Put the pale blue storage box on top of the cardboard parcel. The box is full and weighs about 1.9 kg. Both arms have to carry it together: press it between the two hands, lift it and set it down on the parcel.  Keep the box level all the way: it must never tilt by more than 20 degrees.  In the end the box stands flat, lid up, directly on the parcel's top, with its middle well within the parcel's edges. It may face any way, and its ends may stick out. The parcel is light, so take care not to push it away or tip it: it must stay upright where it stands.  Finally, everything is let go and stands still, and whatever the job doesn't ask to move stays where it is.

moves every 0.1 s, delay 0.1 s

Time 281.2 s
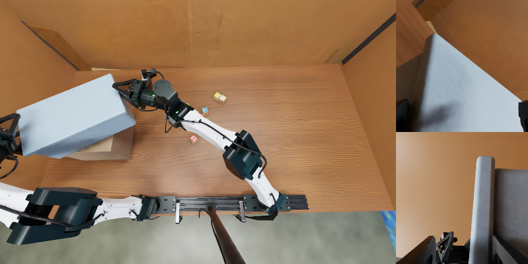C570 R428616330403488522490599508043 L360612296501533595554420527088

R501517506 L498513497
R501516506 L498513497
R501516506 L499513497
R501522506 L498516497
R501528506 L498519497
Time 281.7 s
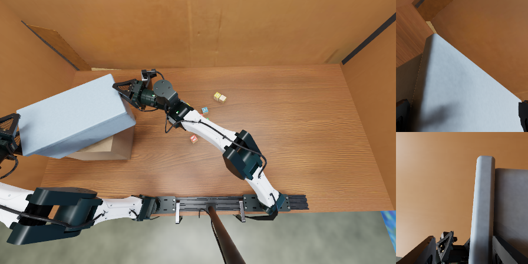C570 R428616330403488521489599508043 L360612296501533595555421527088

R501529506 L498520497500500497500
R501533508497502497500 L499523497499500496500
R501536510497502497500 L500524496499500496500
R500538510497502496500 L500524496499500496500
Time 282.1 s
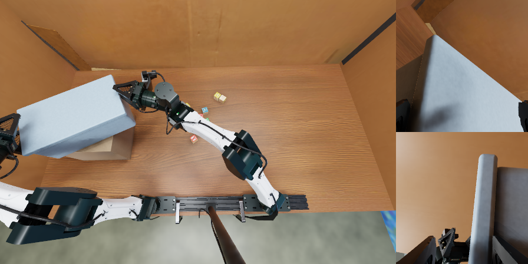C570 R428616329403485520487599510043 L359612297501531595556421526088

R500541511496502496500 L500525496498499495500
R500543511496502495500 L500526496498499495500
R500546511496502495500 L500527495497499494500
R499548512495503494500 L499528495497499494500
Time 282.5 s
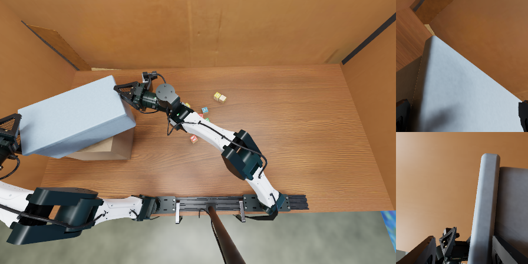C570 R429616329403483520485598511043 L360612297501530595557422524088

R499547512495503494500 L499528495497499494500
R499547512495503494500 L499528495497499494500
R498547513494503493500 L499527495497499493500
R498547513494503493500 L499527495497498493500
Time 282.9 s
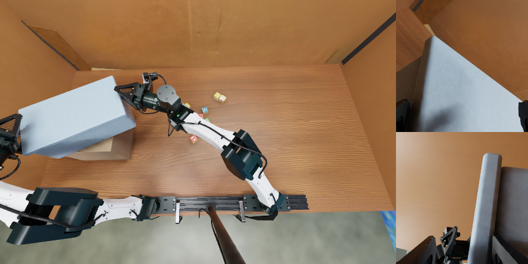C570 R429617328404482520484598512043 L360612297501530595558422524088

R498546513494503493500 L499527495497498493500
R498546513494503493500 L499527495497498493500
R498547513494503493500 L499527495497498492500
R498547513494503493500 L499527495497498492500
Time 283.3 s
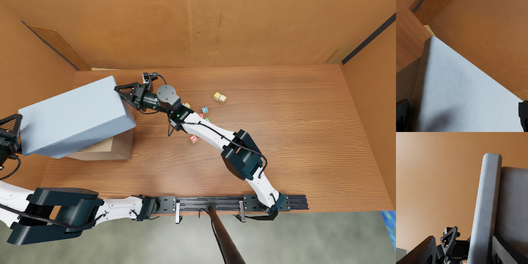C570 R429617328404482520484598512043 L360612297501530595559423524088

R498546513494503493500 L499527495496498492500
R498546513494503493500 L499527495496498491500
R498547513494503493500 L498527495496498492500
R498546513494503493500 L498527495496498492500
R498546513494503493500 L498527495496498492500
R498547513494503493500 L499527495496498492500
R498547513494503493500 L498527495496498492500
R498547513494503493500 L498527495497498492500
R498547513494503493500 L498527495497498491500
R498547513494503493500 L498527495496498491500
R498545513494503493500 L498526495496498491500
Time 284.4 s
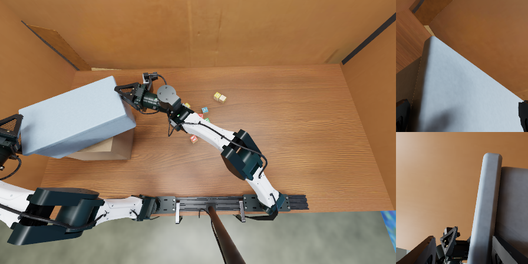C570 R429617328404482520484598512043 L360613297501530595559423524088

R498544513494502493500 L498526495496498492500
R497543512494502493500 L497526496496498492500
R497542512494502493500 L497526496497498492500
R497543512494502493500 L497525496497498492500
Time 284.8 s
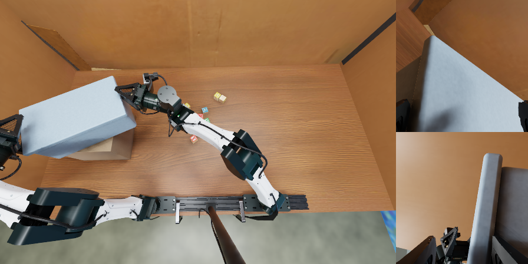C570 R429617328404481520483598513043 L360613297501530595559423523088

R497542512494502493500 L497526496496498492500
R497542512494502493500 L497526496496498492500
R497542512494502493500 L497526496496498492500
R497542512494502493500 L497525496496498492500
R497542512494502493500 L496525496496498492500
R497541511494502493500 L496525496496498492500
R497540511494501493500 L496525496496498492500
R497539510495501493500 L496525496496498492500
R497537510495501494500 L495525496496498493500
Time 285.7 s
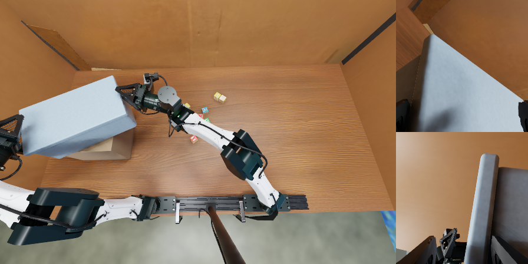C570 R429618329404481521484598512043 L361613297501530595559422523088

R497537509495501494500 L495525496496498493500
R497536509495501494500 L495525496496497493500
R497535509495501494500 L495525496496497493500
R497534509496501494500 L495525496496497493500
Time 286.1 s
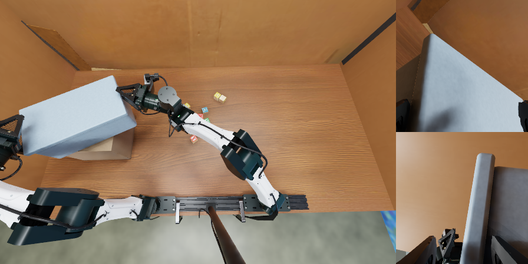C570 R429618329404482521484598512043 L361613297502530595559422523088

R497534509496501494500 L495525496496497493500
R496533509496501495500 L495525496496497493500
R497533509496501495500 L495525496496497492500
R497533509496501495500 L495525496496497492500
R497533509496501495500 L495525496496497493500
R496533509496501495500 L495524496496497493500
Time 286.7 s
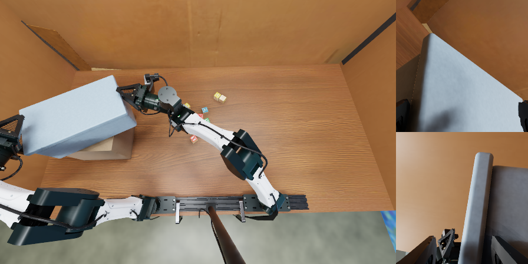C570 R429619329404482521485598512043 L361613297502529596559422523088

R496533508496501495500 L494524496496497493500
R496531508496501495500 L494524496495497493500
R496531508496501495500 L494524496495497493500
R496531508496501495500 L494524496495497493500
R500531510496501495500 L489527495495497493500
R504531511496501495500 L485530493495497494500
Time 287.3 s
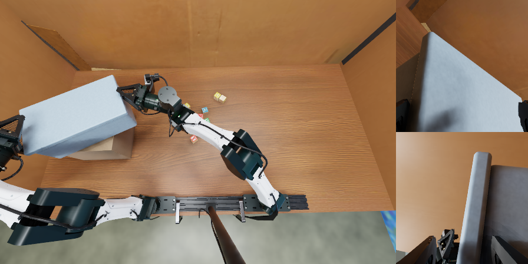C570 R429619329404483521485598511043 L361613297502529596558422522088

R508529512496501495500 L482531492495497494500
R511523513497501496500 L478533491495497494500
R517514514498501498540 L473532489495496493500
R523512515498501498540 L470532488495496494500
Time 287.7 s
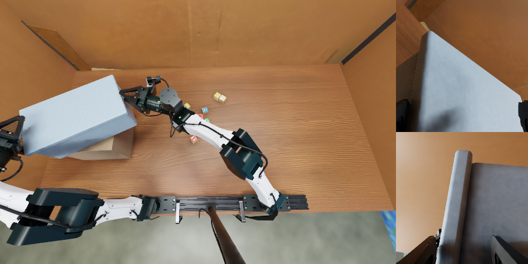C570 R430625329403486520488599509049 L361613296504528596558421521088

R534498515499501499535 L466529486495496495504
R543481513501502501515 L463528483494495496500
R538470509503502503505 L465530484493495496500
R535461505504501505500 L467537484491494495500
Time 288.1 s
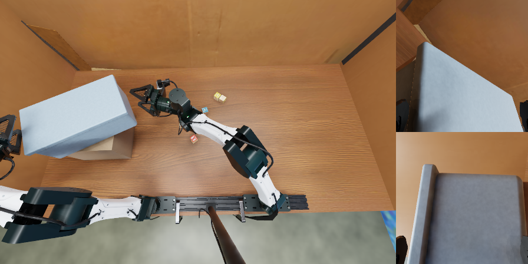C570 R439632333403492521493600504090 L359608295506524597559421516090

R530466502503501504500 L466544484490493493500
R529474501 L465546484489492493500
R527477503 L466546484488492492500
R524478504502501502500 L467547485488492492500
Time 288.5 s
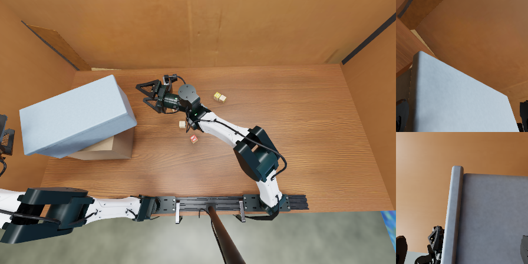C570 R446625332403490521491599506090 L358605294507522597560421514090

R521478504502501502500 L467548486488492492500
R519480504502502502500 L468549486488492492500
R518481503502502502500 L469549486488492491500
R518481504502502502500 L469550486488492491500
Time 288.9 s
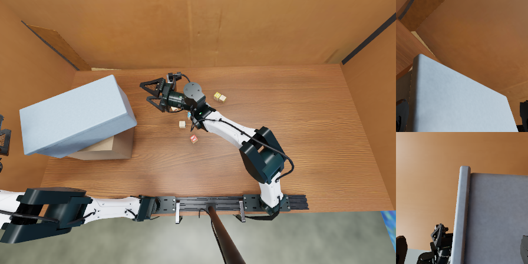C570 R450623332403490520491599506090 L357604293507522597561422514090

R518481504502502502500 L468550486488492491500
R517481505502503502500 L468550486488492491500
R515483504502503502500 L468551486488493491500
R512485505502502502500 L469552487488493490500
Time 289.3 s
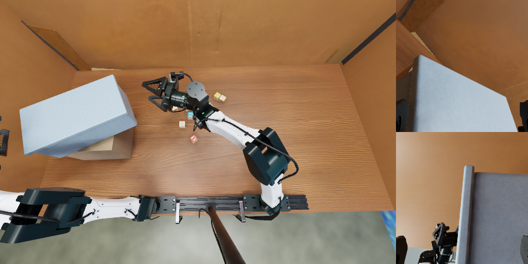C570 R452621331403490520491599506090 L357603293506522597561422514090

R511487505502502502500 L469552488488493491500
R510487506502502502500 L470552488488492491500
R510487506502503502500 L470551487488492491500
R510487506502503502500 L470552487488492491500
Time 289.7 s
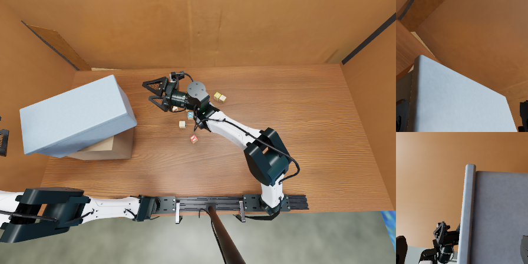C570 R452621331402490519491599506090 L357603293507522597561422514090

R510487506502503502500 L471552487488492490500
R510487506502503502500 L471552487488492490500
R510487506502503502500 L471552488488492490500
R509488505502502502500 L471552487488492490500
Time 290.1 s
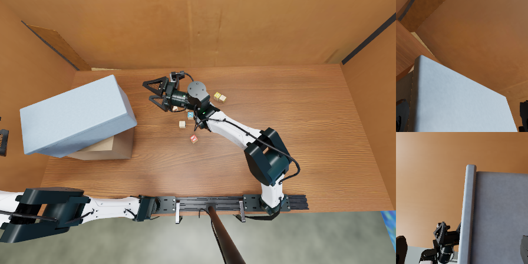C570 R453621332403489520490599506090 L357603293507522597561422513090

R506491503 L471552487488492490500
R502496501 L471552487488492490500
L471552487488492490500
L471552487488492490500
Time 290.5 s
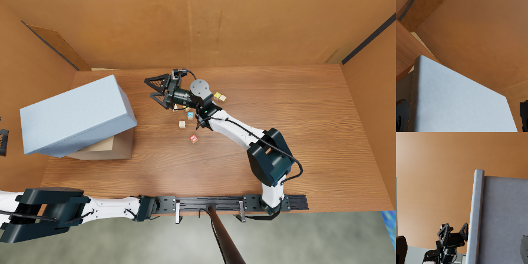C570 R455618332403487521489599508090 L356603292506522597561422514090

L473551490488493491500
L479544494488495492500
L487531496490496496500
L492519497492497499500
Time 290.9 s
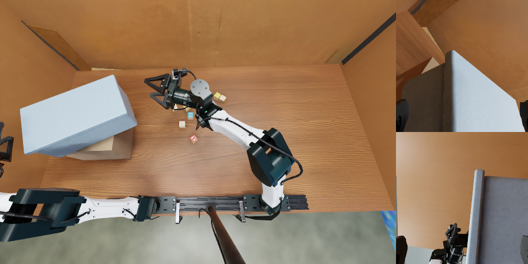C570 R455618332403487521489599508090 L351612290505526596554418519090

L493514497493497501500
L493514497494497501500
L494514497494497500500
L495514497493497499500
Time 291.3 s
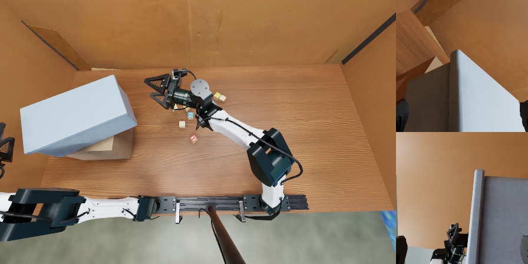C570 R455618332403487521489599508090 L351613290505527596554418520090

L496512497493497499500
L495512497493497500500
L495511497494497500500
L496511497494497500500
L496511497494497499500
L496511497494497499500
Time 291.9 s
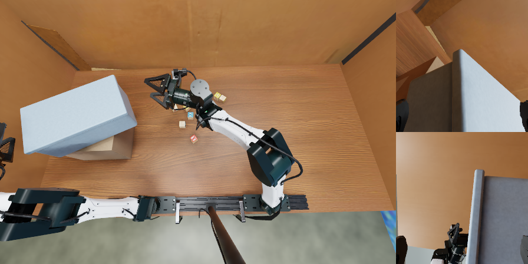C570 R455618332403487521489599508090 L350613290504527596554419520090

L496510497494497499500
L496510497494497499500
L496510497494497499500
L496510497494497499500
L496510497494497499500
L497509497494498499500
L498507497496498500500
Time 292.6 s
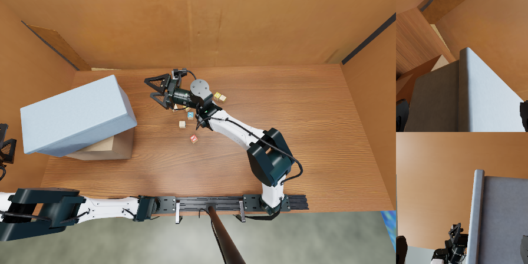C570 R455618332403487521489599508090 L350615290503530595554419524090

done
